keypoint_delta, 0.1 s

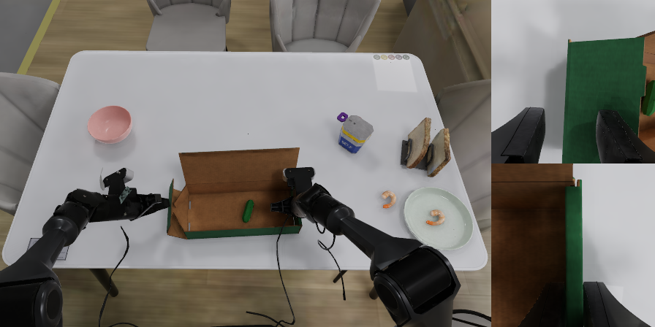R 142 856 348, -2 94 34, 100 0 6, 8. L -219 808 331, 51 78 36, 83 -56 5, 33. Camera 896, 1 87 49, 100 -1 0

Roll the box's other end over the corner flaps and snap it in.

R500500500508500501492500500 L502517495532465502515498503
